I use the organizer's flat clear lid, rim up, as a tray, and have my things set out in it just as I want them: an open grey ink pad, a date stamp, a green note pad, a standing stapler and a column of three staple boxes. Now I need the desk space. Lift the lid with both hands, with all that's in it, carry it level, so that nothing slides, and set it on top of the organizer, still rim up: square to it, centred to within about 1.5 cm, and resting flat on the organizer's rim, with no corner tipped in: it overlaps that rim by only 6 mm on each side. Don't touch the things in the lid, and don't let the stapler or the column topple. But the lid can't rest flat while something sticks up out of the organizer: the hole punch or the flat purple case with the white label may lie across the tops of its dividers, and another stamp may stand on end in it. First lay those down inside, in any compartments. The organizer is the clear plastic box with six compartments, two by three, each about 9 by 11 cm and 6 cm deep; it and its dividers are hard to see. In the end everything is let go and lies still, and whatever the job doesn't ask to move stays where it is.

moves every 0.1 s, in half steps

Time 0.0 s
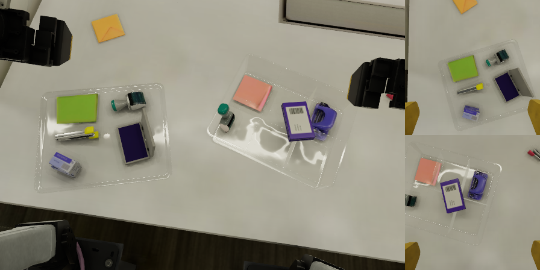C565 R577604317507587548599501484094 L439602335506588547599501485094

R498508502500500500478
R496516504502498500478
R491536507504496500487
R487546509506494499500
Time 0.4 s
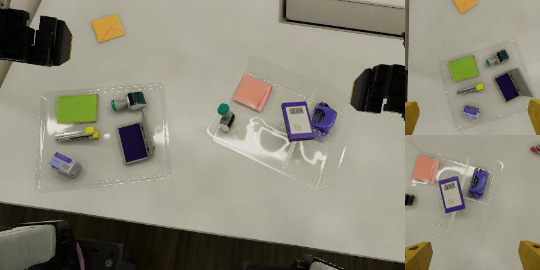C565 R577610317506588546599501484073 L439602335506588547599501485094

R481552514512490497500
R480552524516488497500
R479556528518488496500
R479556534518488496500
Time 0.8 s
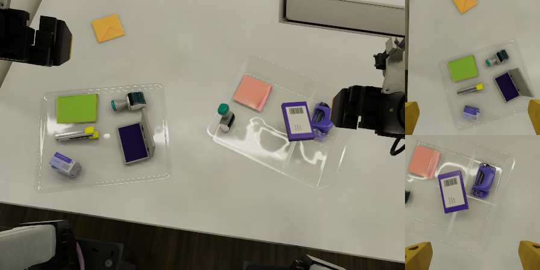C565 R574622318505588547599501488073 L439602335506588547599501485094

R477554536520486496500
R479554536520486498500
R479552536522486498500
R477552536522486498500
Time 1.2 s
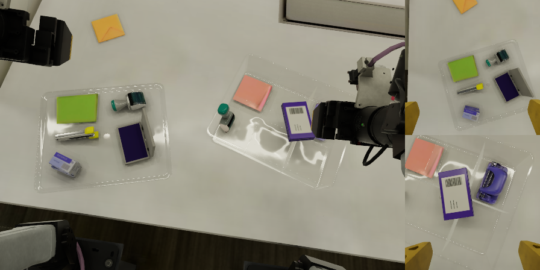C565 R571635320503586551600501493073 L439602335506588547599501485094

R475552536522486498500
R476552538522486498500
R478548538522486498500
R479538536522486498500
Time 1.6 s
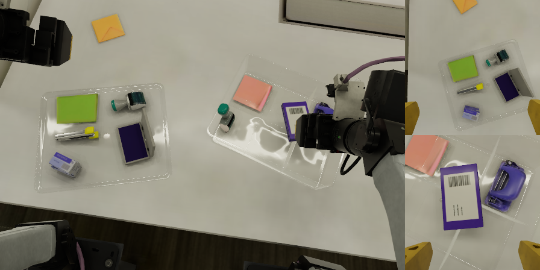C565 R568647323500584554600501498073 L439602335506588547599501485094

R483528534520488498500
R485520532516490498500
R487518527514490499500
R486518523510492499500
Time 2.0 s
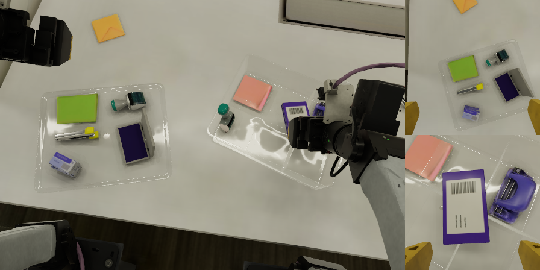C565 R566651326499581559600500502073 L439602335506588547599501485094

R488518517508492499500
R487516515508492499500
R491512513506494499500
R489512511506494499500
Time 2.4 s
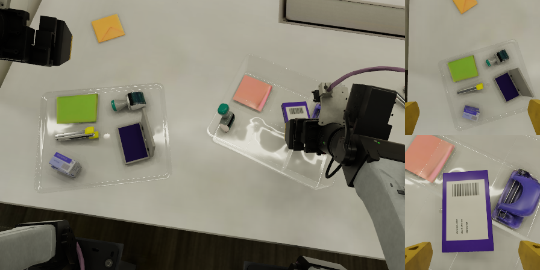C565 R566654327499579561600499503073 L439602335506588547599501485094

R489512511504494502500
R489514509504492502500
R491512507502494502500
R490506505502494502500
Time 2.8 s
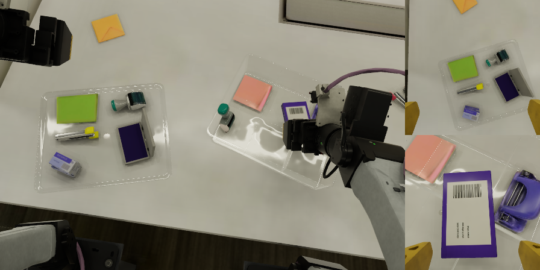C565 R565656328498579562600499504073 L439602335506588547599501485094

R490502505
R492502505
R492502503
R492502503
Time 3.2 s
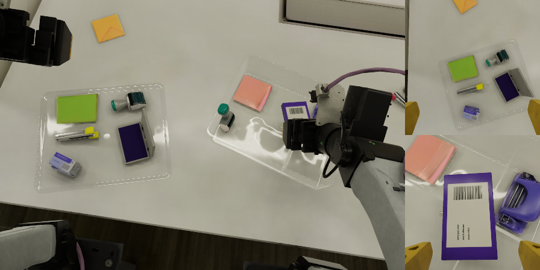C565 R565656328498578562600499505073 L439602335506588547599501485094

R492502501
R494502501
R496502500
hold
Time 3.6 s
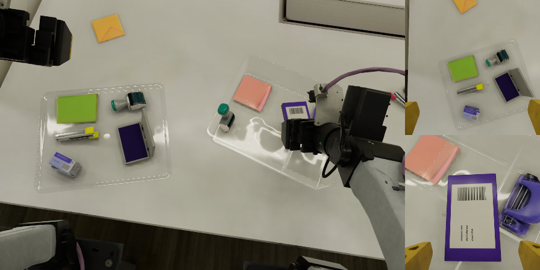C565 R564656328496578562600500506073 L439602335506588547599501485094

hold
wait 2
R500518498
R498538498
R498546498
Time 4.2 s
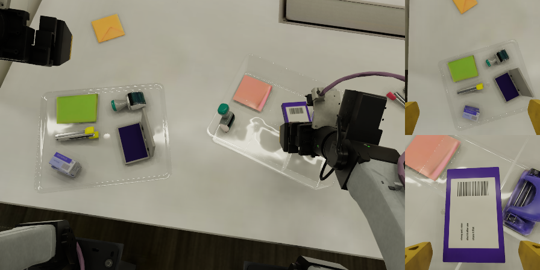C565 R564660327496579561600500507073 L439602335506588547599501485094

R498540502
R503520510506502497500
R503510514508502497500
R505502512506504497500
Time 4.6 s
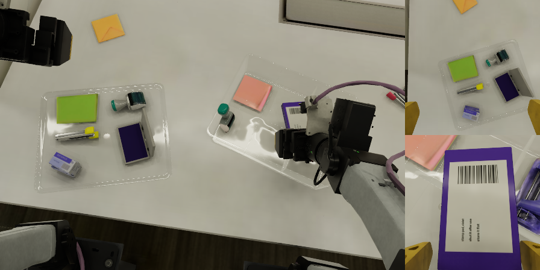C565 R563665327495579561600500508073 L439602335506588547599501485094

R505498510504504498500
R507496505
R506498503
R508498501502504498492
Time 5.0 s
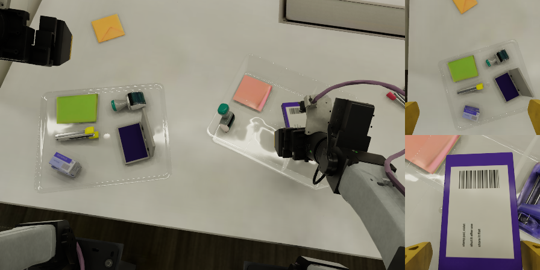C565 R563665328495578562600500508071 L439602335506588547599501485094

R508498501500504498492
R506500501500504498484
R506500499500504500484
R504498500500502500484
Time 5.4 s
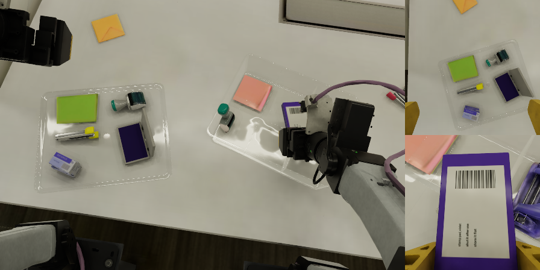C565 R563665328497578562600499507057 L439602335506588547599501485094

R502500500500502500484
R500498500500502500492
R500498500500502500492
R500484500500500500492
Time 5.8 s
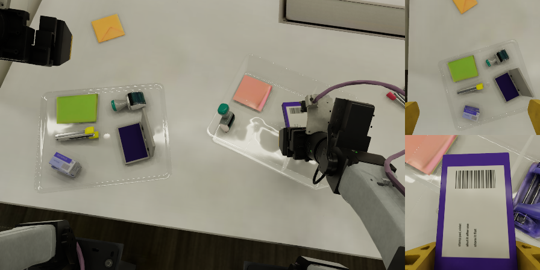C565 R563665328497578562600499506057 L439602335506588547599501485094

R500470500
R500452500
R500434502
R501440506
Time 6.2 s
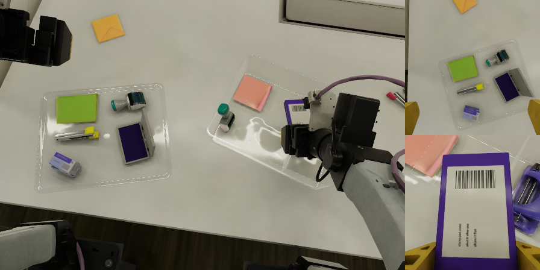C565 R564660328497579562600499506057 L439602335506588547599501485094

R500460504
R500482498
R500490498
R500486502
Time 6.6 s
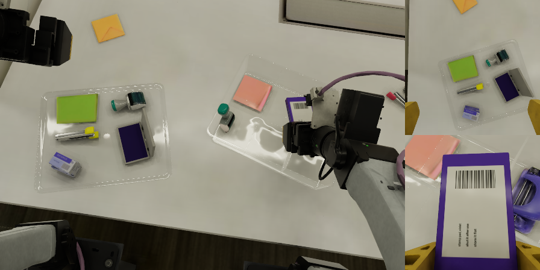C565 R564659327497579561600499506057 L439602335506588547599501485094

R500484504
R499482506
R499484506
R499488506
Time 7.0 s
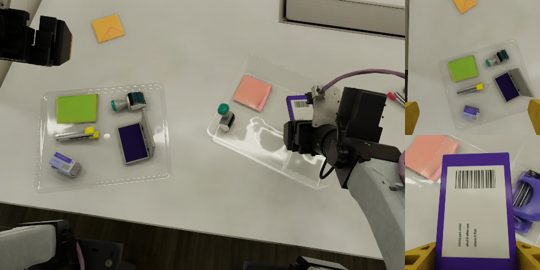C565 R564657328497579562600499506057 L439602335506588547599501485094

R500496502
hold
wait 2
R496494500496502502490
R494486499492506503490
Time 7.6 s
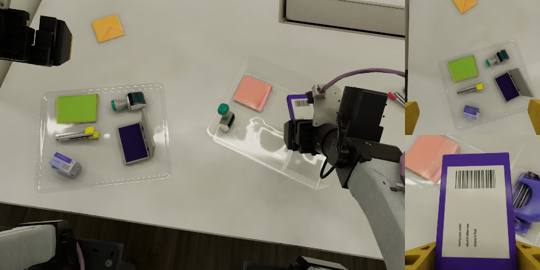C565 R564656328497579562600499506057 L439602335506588547599501485094

R489476495484514503490
R483474490474520504490
R478486482465528507490
R477502472455534508490
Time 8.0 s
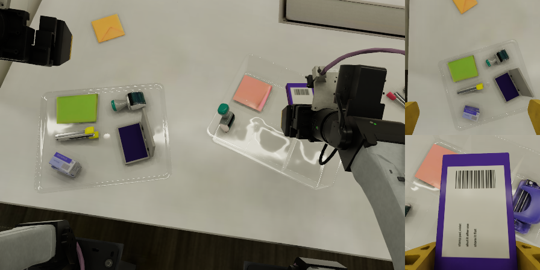C565 R560648330499582557600502500057 L439602335506588547599501485094

R476522462447538509490
R476528456444540507490
R476526456444542507490
R476522456444542505490
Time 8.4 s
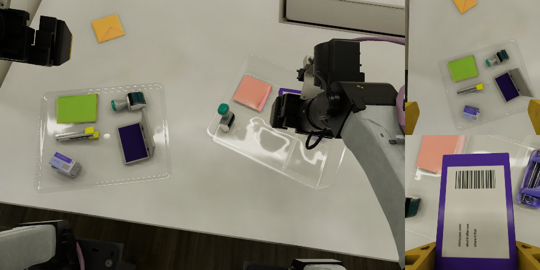C565 R554648328501592538599506484057 L439602335506588547599501485094

R478520456446542505490
R478520454446542503490
R480526454448538503490
R482532456450536503490
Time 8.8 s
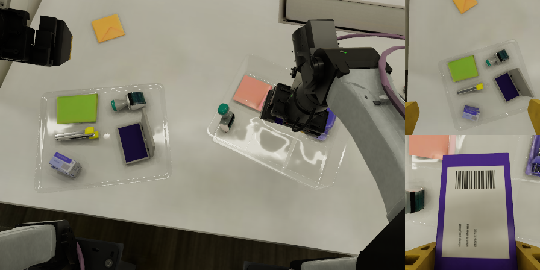C565 R549649326502598519594505467057 L439602335506588547599501485094

R488548459460528500490
R491560465466522499490
R495572470476514500490
R498584474480510500490
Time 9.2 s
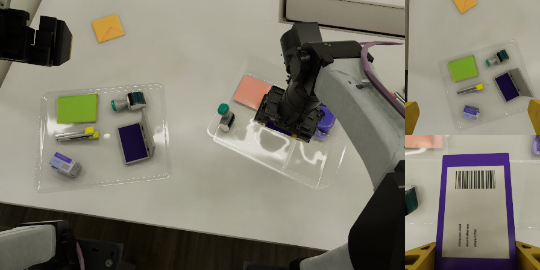C565 R548655324502600508591502458057 L439602335506588547599501485094

R500584478484506500490
R501576486488504497490
R501562494492502497490
R501550492492502497490
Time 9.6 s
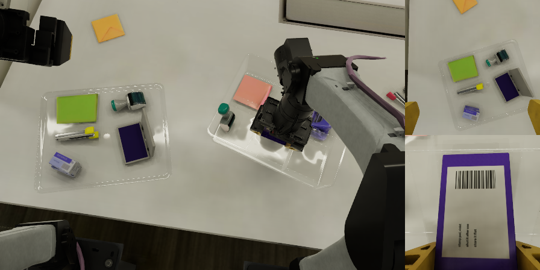C565 R547663323501600505590501457057 L439602335506588547599501485094

R503536490492502497490
R503530490492502497490
R503526488492502497514
R505526487492502497508
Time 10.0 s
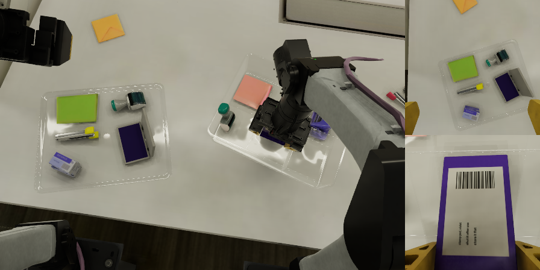C565 R547664324501600506590502456063 L439602335506588547599501485094

R505526485492500497505
R504526480490500497500
R506524477488500497500
R504516482492500497500
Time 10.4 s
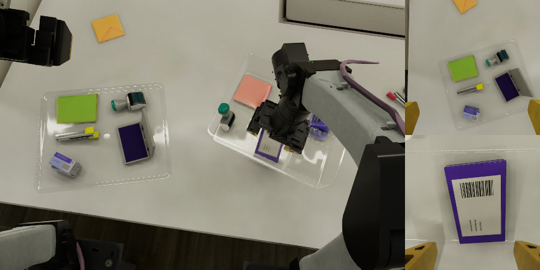C565 R547666323501600504590500456065 L439602335506588547599501485094

R503506490
R503492492
R501478494
R500458496
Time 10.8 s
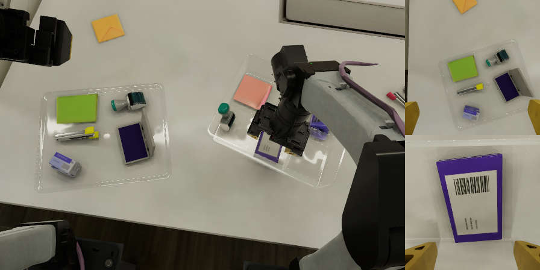C565 R548667321502600501590498456065 L439602335506588547599501485094

R500436502
R499430508
R500434504
R500450498
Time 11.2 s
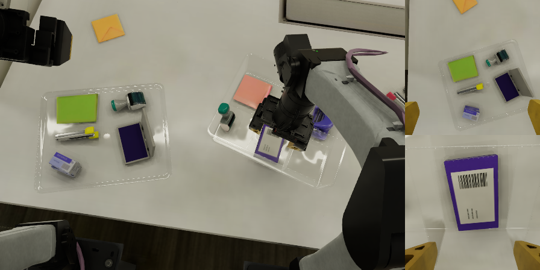C565 R548661322502600500590498456065 L439602335506588547599501485094

R500464496
R500470500
R500472504
R499472506506500499500
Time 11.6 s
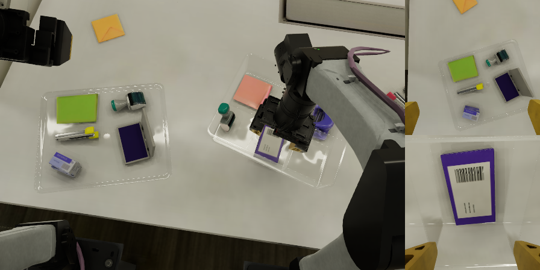C565 R548660321502600498590497456065 L439602335506588547599501485094

R499472508508500499500
R499476508508500501500
R500484504
R500494502
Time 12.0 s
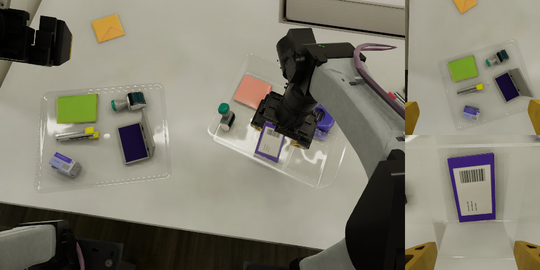C565 R548656322502600502590499456065 L439602335506588547599501485094

hold
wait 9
R494502505502496500500
R491500507504492502500
R479496514510482503500
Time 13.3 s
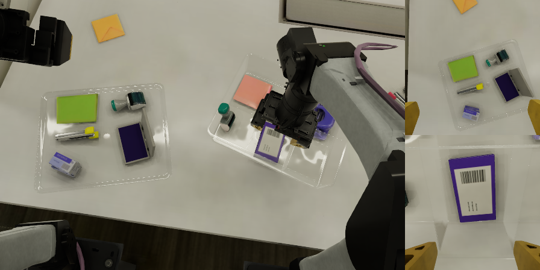C565 R548656322502600503590499457065 L439602335506588547599501485094

R470492521515470507500
R462490526521460508492
R460488528527454509492
R462488526529450509485
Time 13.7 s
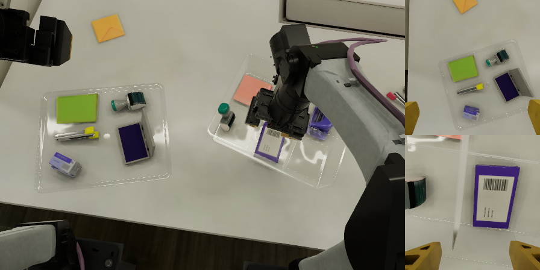C565 R543655326498599511596505473055 L439602335506588547599501485094

R464492520531448509489
R466496519531448511494
R466498519531448511500
R466496523531446511500
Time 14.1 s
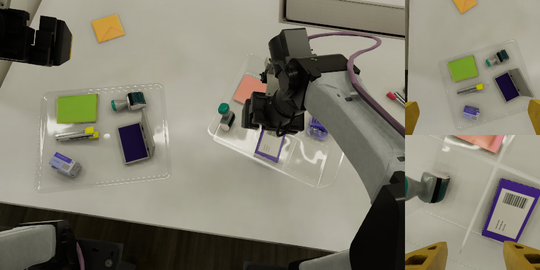C565 R539655328490597521599511497047 L439602335506588547599501485094

R464496525533446511500
R464494525533444511500
R464494523533446513500
R462492524535446513500
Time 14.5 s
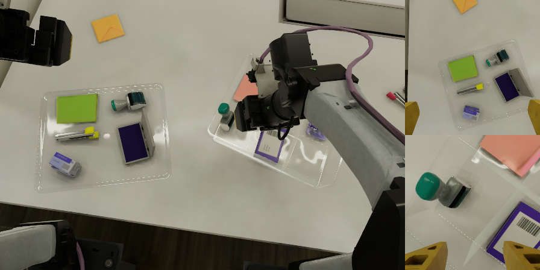C565 R534656331479593529596514522047 L439602335506588547599501485094

R462490524535446513500
R462488524535444513500
R464488525537444513500
R466490523536446515500
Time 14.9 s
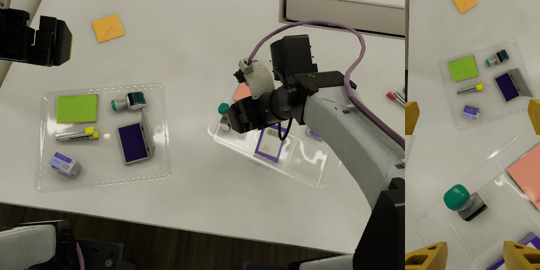C565 R529656334467588535587514547047 L439602335506588547599501485094

R466492521536446515500
R466494521534446515500
R464498520533446513500
R465504517531448513500
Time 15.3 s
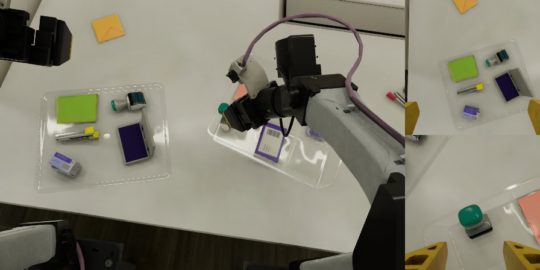C565 R525654337454580537572510568047 L439602335506588547599501485094

R467506513527452511500
R473506511523460512500
R475504508521462510500
R477502508521464512500
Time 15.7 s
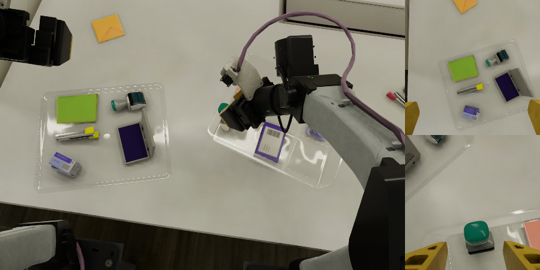C565 R521655339444575535558505581047 L439602335506588547599501485094

R479500508519468510500
R481496510517472510500
R483494512517476510500
R487492511513482509500
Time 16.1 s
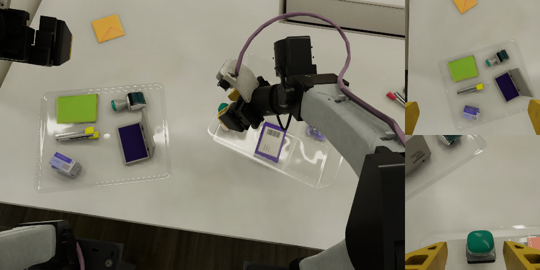C565 R519656339439572532548502588047 L439602335506588547599501485094

R491490509511488507500
R493490507507492507500
R495492507505496508500
R494494505505496506500
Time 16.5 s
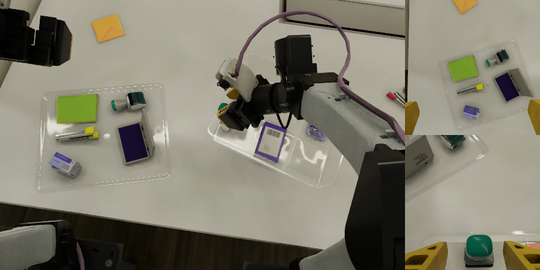C565 R519655339437570532545500589047 L439602335506588547599501485094

R496496504505498506500
R498498502
hold
R500504498
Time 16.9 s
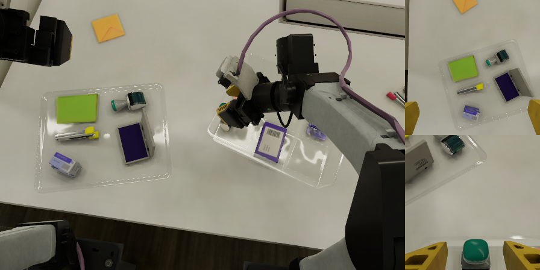C565 R518654341435568533544499590047 L439602335506588547599501485094

R500506496
R502508496
R501508494
R501508494
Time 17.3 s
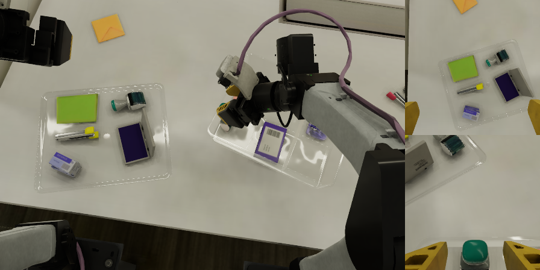C565 R518654341435568533544499590047 L439602335506588547599501485094

R501506494
R500504498
hold
hold
R500518500
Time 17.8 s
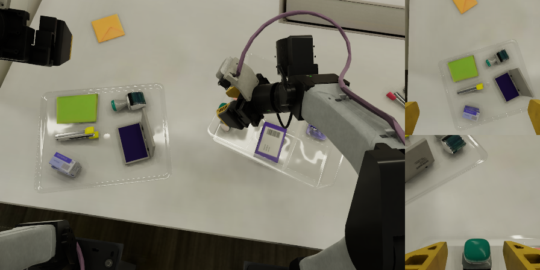C565 R518654340435568533544499590047 L439602335506588547599501485094

R500536502
R500546504
R501544506
R501526510
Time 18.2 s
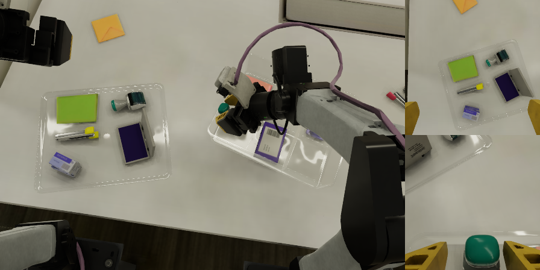C565 R518662339435569531544502590047 L439602335506588547599501485094

R499514512
R499504512
R501500510
R501500506
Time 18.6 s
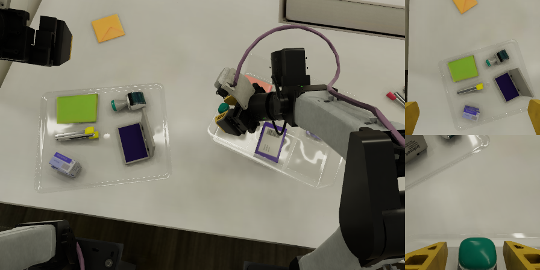C565 R518663340435569532544500590047 L439602335506588547599501485094

hold
R500500502500500500492
R500500502500500500492
R500500502500500500484
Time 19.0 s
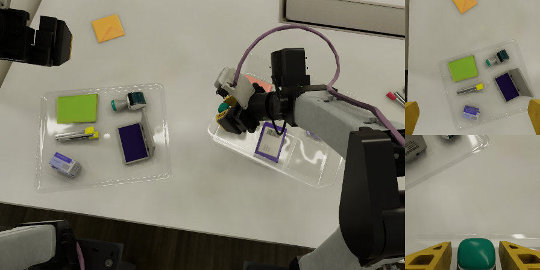C565 R518663341435569532544500590037 L439602335506588547599501485094

R500500502500500500484
R500498502500500500484
R500498502500500500484
R500498502500500500492
